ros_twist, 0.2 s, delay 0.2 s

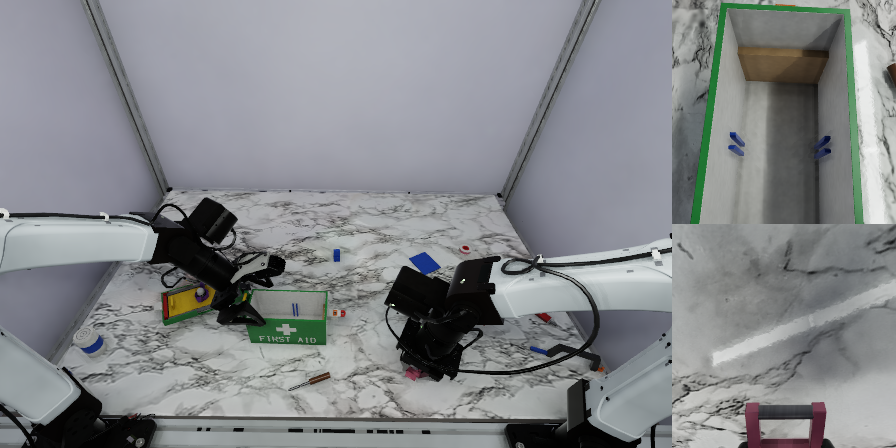R 116 -151 46, 1 17 -99, -46 -88 -15, 27. L 226 140 97, -1 -66 -75, -100 -2 3, 93. Camera -175 -1 643, 76 0 -65, 1 -100 1

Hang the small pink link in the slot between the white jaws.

right_twist: {linear: {x: 0.035, y: 0.026, z: 0.008}, angular: {x: 0.24, y: -0.41, z: 0.53}}
right_gripper: {position: 0.000}
left_twist: {linear: {x: -0.002, y: 0.000, z: -0.002}, angular: {x: -0.02, y: 0.00, z: 0.00}}
left_gripper: {position: 0.093}
